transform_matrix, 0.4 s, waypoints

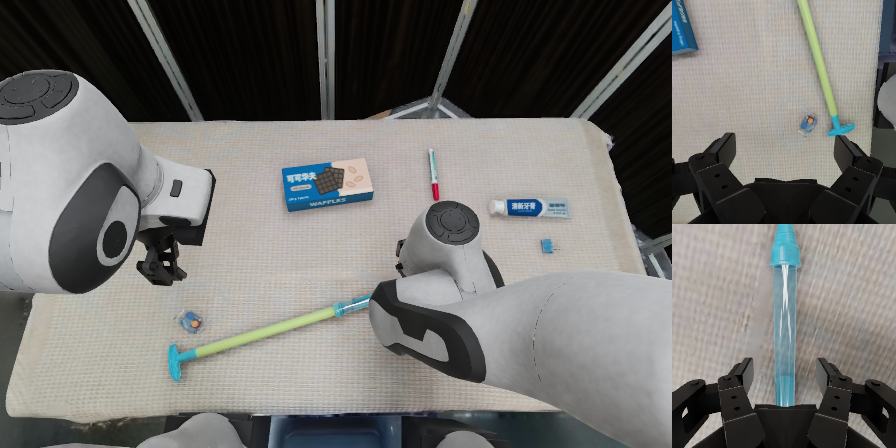R 343 -132 76, 0 0 -100, -94 -35 0, 56. L 321 249 304, -3 -1 -100, -100 0 3, 85. Camera 142 5 870, 38 3 -93, 6 -100 0
right matrix: 0.351 -0.936 -0.003 0.343 -0.936 -0.351 -0.001 -0.132 0.000 0.003 -1.000 0.076; gripper: 0.056
left matrix: -0.002 -0.999 -0.034 0.321 -1.000 0.003 -0.012 0.249 0.012 0.034 -0.999 0.304; gripper: 0.085

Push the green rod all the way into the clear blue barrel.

right matrix: 0.352 -0.936 -0.005 0.344 -0.936 -0.352 -0.001 -0.135 -0.001 0.005 -1.000 0.032; gripper: 0.040
